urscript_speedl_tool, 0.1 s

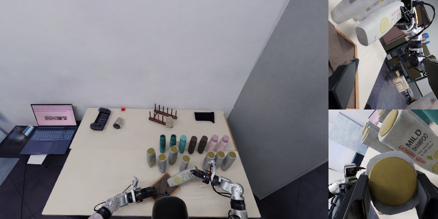R 175 840 344, -85 21 49, 43 80 41, 39. L -40 885 258, 96 0 28, 14 -87 -47, 75. Camera 1009, 1 72 69, 100 -2 0

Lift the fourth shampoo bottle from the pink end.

speedl(in_tool([-0.058, 0.032, 0.013, 0.43, 0.18, 0.55]), a=5) # right
rq_move(210) # right
speedl(in_tool([-0.003, -0.001, -0.004, 0.00, 0.00, 0.00]), a=5) # left
rq_move(21) # left
